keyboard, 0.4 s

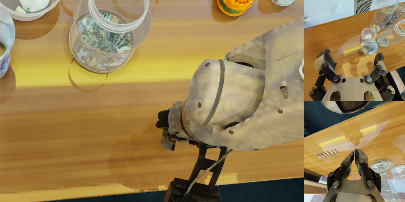R 222 809 143, -1 100 0, -98 -1 19, 3. L -153 629 213, 20 57 80, 97 -2 -22, 120. Camera 847, 22 95 22, 97 -22 0

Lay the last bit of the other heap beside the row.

R> d34 f6 w2 q7 x3
